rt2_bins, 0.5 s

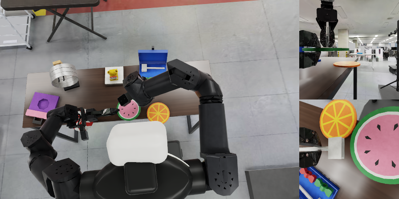R 423 -68 100, 11 -24 -96, 91 41 0, 10. L 359 124 92, 8 -100 0, 0 0 -100, 7. Camera 38 -32 1269, 30 -2 -95, -11 -99 -1

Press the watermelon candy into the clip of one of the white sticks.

0 123 139 129 116 135 129 255 128 128 128 128 128 128 255
